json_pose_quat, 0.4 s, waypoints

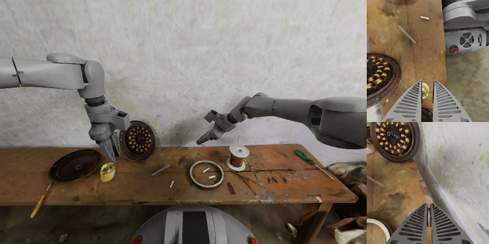R 548 -42 65, 25 59 -77, 92 -39 0, 6. L 322 323 169, 0 0 -100, -99 10 0, 27. Base. Camera -126 27 595, 86 2 -51, 1 -100 -2
{"right": {"position": [0.548, -0.042, 0.065], "rotation": [0.190, -0.783, -0.519, -0.285], "gripper": 0.006}, "left": {"position": [0.322, 0.323, 0.169], "rotation": [0.002, -0.670, 0.743, 0.001], "gripper": 0.027}, "base": [0.000, 0.000, 0.000]}

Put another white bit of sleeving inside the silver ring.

{"right": {"position": [0.406, -0.060, 0.049], "rotation": [0.160, -0.767, -0.553, -0.283], "gripper": 0.004}, "left": {"rotation": [0.001, -0.670, 0.743, 0.001], "gripper": 0.028}}
